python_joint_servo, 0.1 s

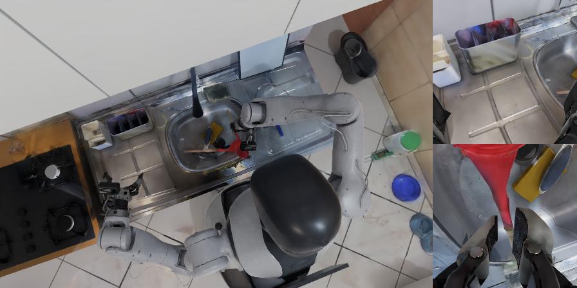R joints 22 -69 -40 -95 -88 -41 -11, 388 -34 60, -1 27 -96, 27 93 26, 15. L joints 96 -73 -149 -118 15 -50 -71, 352 453 271, 90 -34 -28, -36 -93 -2, 121. Camera 194 137 1345, 13 -5 -99, -35 -94 0
right.servo_j([0.385, -1.208, -0.694, -1.657, -1.529, -0.719, -0.197])
right.gripper.move(0.015)
left.servo_j([1.673, -1.267, -2.593, -2.064, 0.270, -0.875, -1.241])
left.gripper.move(0.121)

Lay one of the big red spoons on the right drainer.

right.servo_j([0.398, -1.156, -0.700, -1.671, -1.358, -0.751, -0.104])
right.gripper.move(0.000)
